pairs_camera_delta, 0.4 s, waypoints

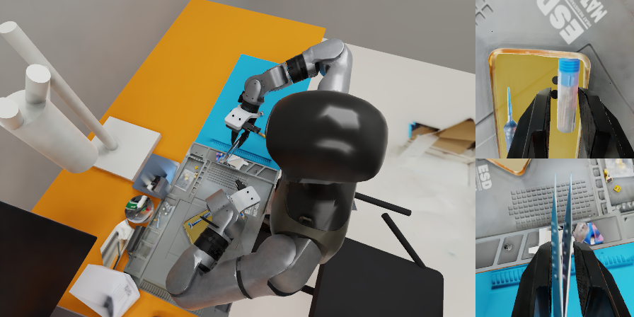R -2 -44 750, -32 82 47, -84 -48 26, 15. L -10 166 732, 16 37 92, 52 76 -39, 20. Camera 746, -1 -45 -89

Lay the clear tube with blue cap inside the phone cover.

R: position x=+0 y=+0 z=+0 rotation rx=+0.0 ry=+0.0 rz=+0.0 grip=-2 | L: position x=+0 y=-6 z=-9 grip=+1
